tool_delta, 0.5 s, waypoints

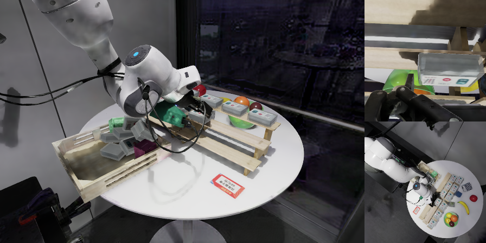R 60 341 675, 49 72 49, -73 4 68, 83. Camera 453, -1 49 87, 100 1 0

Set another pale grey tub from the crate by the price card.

R489511453499512502501
